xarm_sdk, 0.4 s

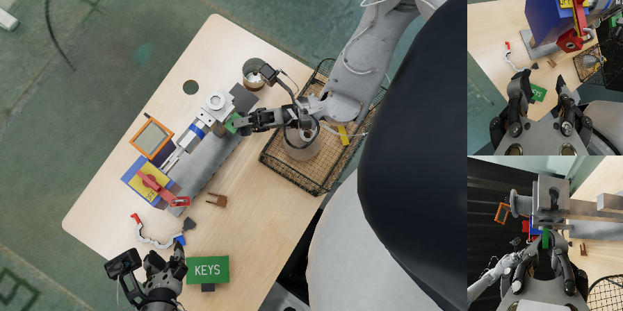R 353 -118 231, 78 61 -17, -3 -23 -97, 9. L 318 211 241, 41 -57 -71, -44 -81 40, 46. Camera 220 101 1107, 11 -17 -98, -84 -54 0
right.set_servo_cartesian([352.9, -117.6, 230.9, -99.9, -9.2, -50.4])
right.set_gripper_position(66)
left.set_servo_cartesian([317.7, 211.3, 240.7, 150.6, -35.3, -10.3])
left.set_gripper_position(321)

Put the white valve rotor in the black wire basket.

right.set_servo_cartesian([342.5, -115.5, 229.0, -90.3, 0.2, -51.3])
right.set_gripper_position(0)
left.set_servo_cartesian([317.6, 211.3, 240.7, 150.6, -35.3, -10.4])
left.set_gripper_position(327)
